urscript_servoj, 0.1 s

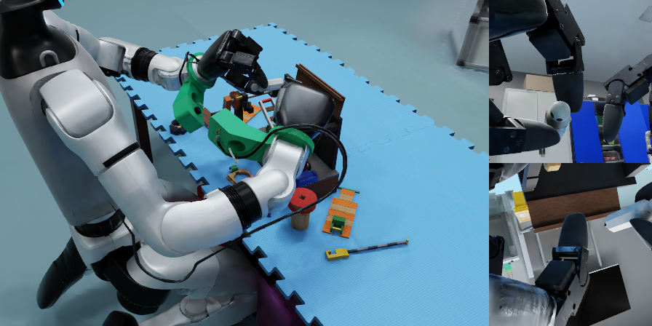R joints -14 -43 6 10 -26 -37 -9, 324 -131 211, 42 60 -68, 45 52 73, 50, tips 3 55 128, 0 114 121, -42 46 51. L joints -43 32 -59 4 50 7 49, 327 -61 238, 61 -68 -39, 15 59 -79, 17, tips -4 -77 126, -5 -101 122, -46 -48 60. Camera -94 -681 655, 41 67 -62, 85 -53 0
servoj([-0.2357, -0.7537, 0.1019, 0.1724, -0.4521, -0.6540, -0.1509]) # right
rq_move(122) # right
set_thumb([0.003, 0.055, 0.128]) # right
set_index([0.000, 0.114, 0.121]) # right
set_middle([-0.042, 0.046, 0.051]) # right
servoj([-0.7499, 0.5513, -1.0356, 0.0702, 0.8686, 0.1257, 0.8608]) # left
rq_move(210) # left
set_thumb([-0.004, -0.077, 0.126]) # left
set_index([-0.005, -0.101, 0.122]) # left
set_middle([-0.046, -0.048, 0.060]) # left

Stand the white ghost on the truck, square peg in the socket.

servoj([-0.1526, -0.7385, 0.0736, 0.2034, -0.4955, -0.5968, -0.2049]) # right
rq_move(101) # right
servoj([-0.7429, 0.4741, -0.9948, 0.1089, 0.7945, 0.2039, 0.7906]) # left
rq_move(255) # left
